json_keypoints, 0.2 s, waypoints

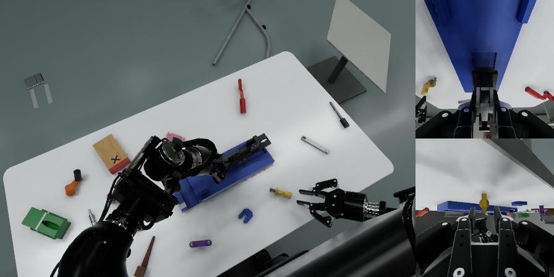R 195 -175 41, 64 59 -50, -67 74 1, 31. L 387 -10 93, 5 -63 -78, 100 5 2, 23. Camera 136 167 847, 40 -20 -89, -45 -89 0
{"right": {"points": [118.6, -245.4, 101.4, 212.0, -194.0, 40.7, 177.6, -156.3, 41.3]}, "left": {"points": [381.7, 64.9, 186.9, 409.1, -9.1, 93.9, 365.7, -11.2, 92.9]}}

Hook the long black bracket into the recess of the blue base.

{"right": {"points": [118.7, -245.3, 101.9, 212.2, -194.0, 41.0, 177.6, -156.1, 41.5]}, "left": {"points": [383.5, 61.4, 176.4, 396.4, -11.5, 81.4, 376.5, -12.3, 81.4]}}
